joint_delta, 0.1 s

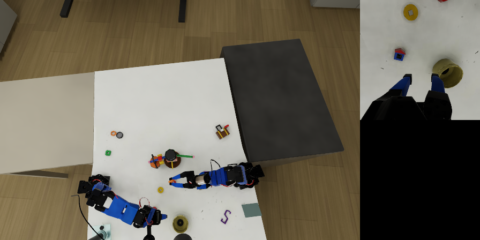R joints 12 24 50 -71 91, -11 -6 94, -1 100 -3, 100 1 -3, 9. L joints 20 20 -17 72 28, -124 57 77, -12 -22 -97, -3 -97 22, 35. Camera -25 -43 894, 33 -1 -94, -8 -100 -1

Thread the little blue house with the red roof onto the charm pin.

R500500500500500491 L490472530534408501
